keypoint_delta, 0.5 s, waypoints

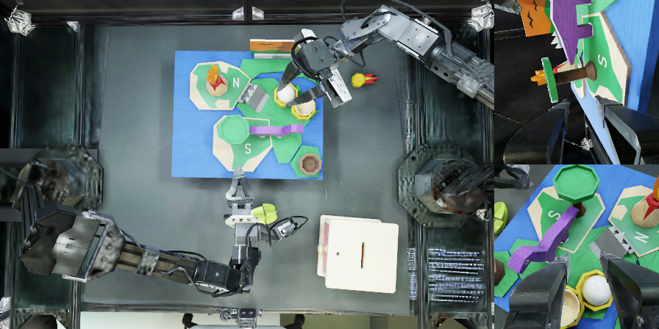R 64 674 175, -70 59 -40, -49 2 87, 28. L -32 719 20, 2 27 96, -4 96 -26, 23. Camera 861, -2 100 5, 100 2 0

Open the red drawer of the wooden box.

R500500500498499504502499496 L518477498524584434521588474
